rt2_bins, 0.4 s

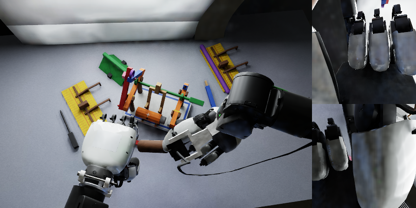R 307 -1 180, 1 87 -50, -7 49 87, 20, tips 23 96 79, 27 53 85, 23 74 8, 40 72 -2, 58 70 -13. L 311 80 164, 18 -68 -71, 95 -5 30, 38, tips 34 -105 70, 36 -45 78, 15 -76 6, 30 -74 -6, 46 -72 -18. Camera 166 40 744, 40 -2 -92, -6 -100 0

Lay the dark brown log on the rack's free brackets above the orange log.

0 128 128 128 128 128 128 255 128 128 128 128 128 128 128 128 128 128 128 128 128 128 128 130 121 120 128 128 128 138 128 128 128 128 128 128 128 128 128 128 128 128 128 128 128
